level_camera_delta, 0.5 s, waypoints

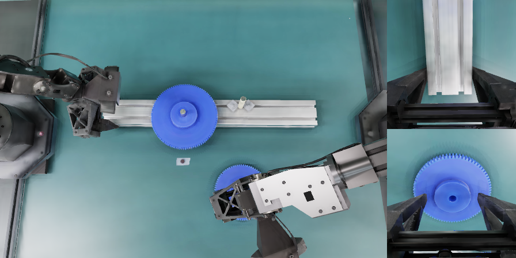R 85 642 4, -2 100 0, -95 -1 -33, 73. L -215 657 198, 39 92 -2, -2 -1 -100, 60. Camera 682, -4 97 23, 100 4 0

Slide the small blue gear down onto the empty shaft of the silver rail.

R503521502501500498499 L500500500500500500459
